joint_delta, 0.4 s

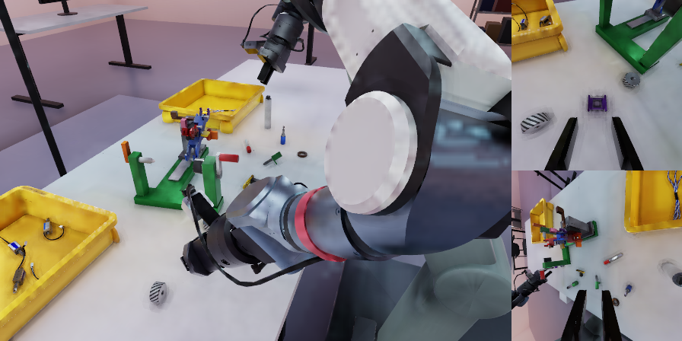R joints -56 -108 75 -119 -144 21 -103, 291 -271 207, 25 56 -79, 0 -82 -58, 17. L joints 25 58 -21 -118 -37 11 19, 192 284 50, 65 -27 -71, -38 -92 0, 44. Camera -87 676 538, 33 -77 -54, -92 -39 -1

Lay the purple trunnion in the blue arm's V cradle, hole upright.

R500500500500500500500499 L405461440562504535520501
